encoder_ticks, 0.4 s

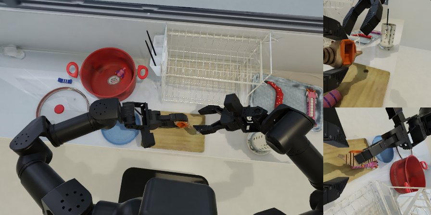R joints -37 -65 32 -129 -65 59 37, 369 -88 174, 2 73 -68, 94 -24 -23, 70. L joints -52 59 -70 -119 -23 -16 -29, 363 -25 137, 21 -84 -49, -21 45 -87, 62. Camera 147 35 1019, 29 4 -96, 13 -99 0
1630,1313,2409,583,1307,2724,2468,70,1460,2720,1250,689,1791,1868,1722,62

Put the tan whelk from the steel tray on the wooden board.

1659,1183,2346,661,1252,2735,2475,61,1493,2703,1249,652,1937,2018,1667,20
